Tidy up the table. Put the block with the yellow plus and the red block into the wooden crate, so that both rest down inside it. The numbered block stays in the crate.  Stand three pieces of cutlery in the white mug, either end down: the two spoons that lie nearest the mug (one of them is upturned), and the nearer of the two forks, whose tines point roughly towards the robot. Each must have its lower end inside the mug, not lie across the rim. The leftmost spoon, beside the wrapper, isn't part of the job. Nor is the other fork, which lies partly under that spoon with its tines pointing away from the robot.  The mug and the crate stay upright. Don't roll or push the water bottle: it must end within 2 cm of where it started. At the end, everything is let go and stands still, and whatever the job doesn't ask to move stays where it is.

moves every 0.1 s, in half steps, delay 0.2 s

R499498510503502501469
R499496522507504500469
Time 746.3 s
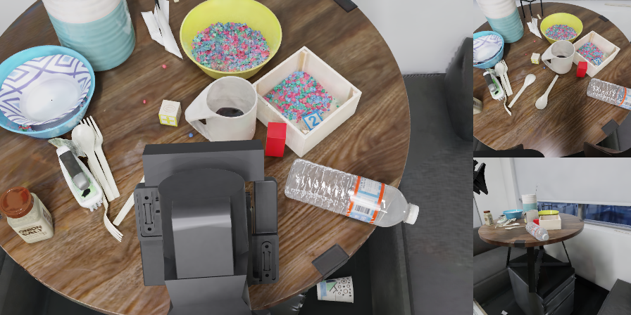C561 R492635304495566575600501506074

R494506548511508498482
R489520570511512498500
R473542603510520497500
R466560626509526495500
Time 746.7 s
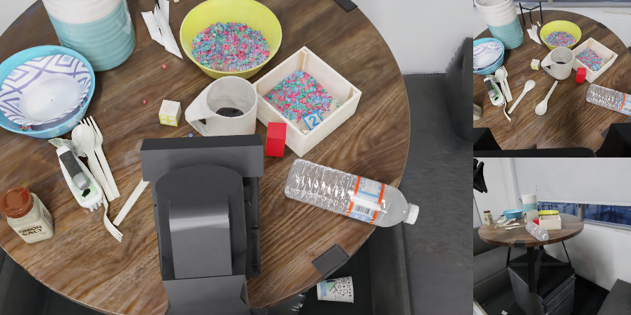C561 R491632308496561579600500505044

R455580637506528491500
R451584639508530490500
R454586640508532490500
R455588637507532489500
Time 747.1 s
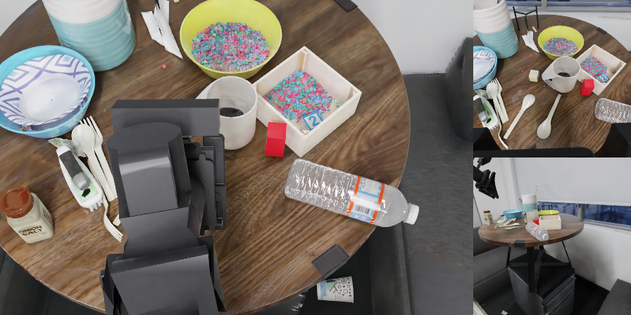C561 R482645327506560580600495497042

R459590637509534488500
R460592634508532486500
R457598617507528484500
R454606602504522484500
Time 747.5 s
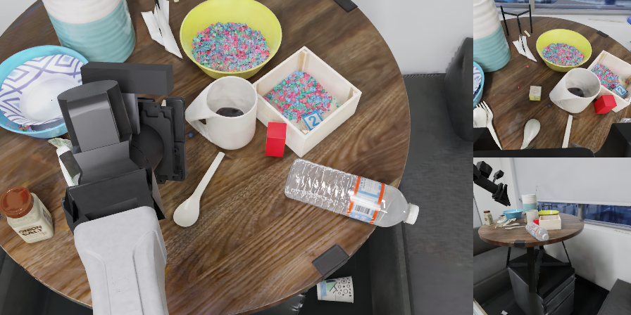C561 R473658349519557580598489484042

R467604576501516486500
R480600559498510489500
R499582538496508493500
R508566525497508495500
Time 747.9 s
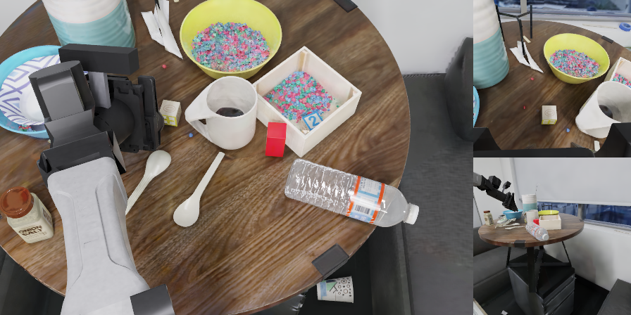C561 R465670364528553580596483478042

R508550514495506496500
R507542508495504496500
R507544503493504497500
R508548498492504495500
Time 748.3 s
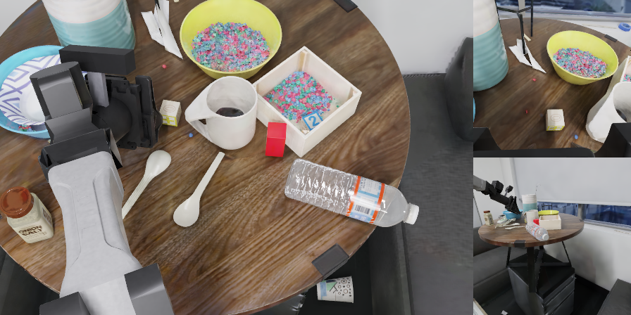C561 R465672367529551581596483476042

R507552496492504495500
R507552496491504496500
R507548496491502496500
R504532495493502497500
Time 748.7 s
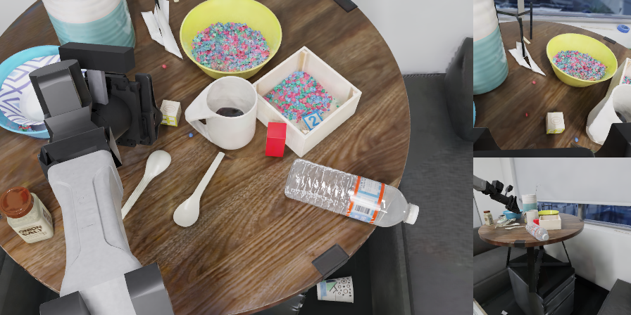C561 R465674368530551580595482475042

R504512495
R503496498
R502494499
R502496499
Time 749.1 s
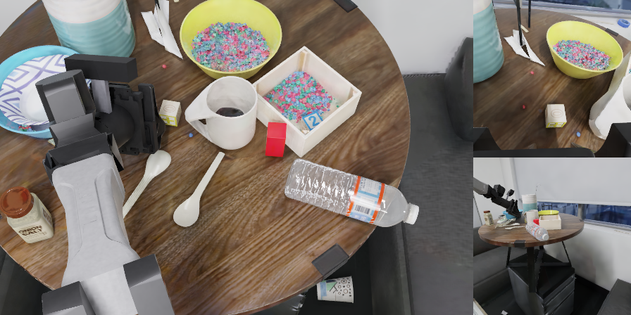C561 R466679367532553578595480475042

R501496497
R501496497
R502496499
R501496497
R501496497
R502496499
R502496499
R502496499
R502496499
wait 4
R503502505
R506508510499500498500
R511518526
R515526540500502500500
R515542545
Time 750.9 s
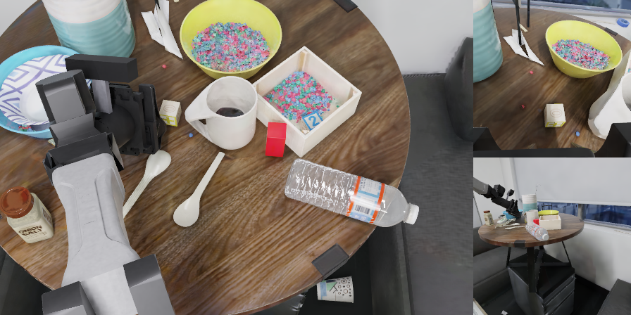C561 R466678368532553579595480475042

R514558527493502497500
R513568513491500496500
R509562511489498497500
R508552514492498498500
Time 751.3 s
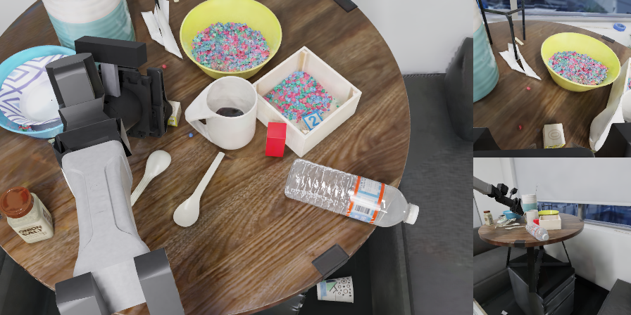C561 R469678374534551579594482471042

R510546517495498499500
R511546514495496499500
R507546512493496500500
R504548514493496500500
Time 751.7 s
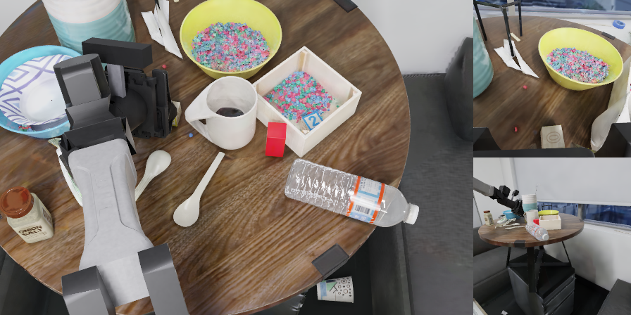C561 R470680376535551579594482470042

R500548516495494499500
R499548510495494499500
R499548505492494498500
R499544505492494498500
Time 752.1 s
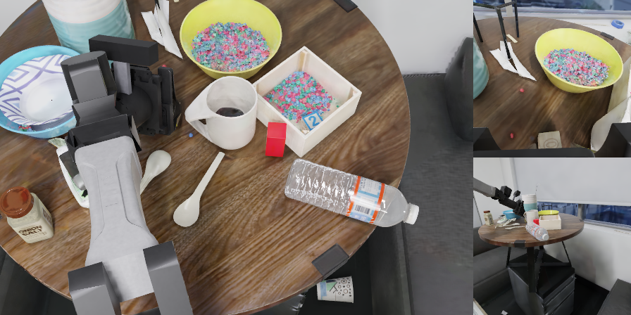C561 R471681377535551579594483469042

R496542505493494497500
R497542502492494498500
R498542501492494498500
R498538501495494499500
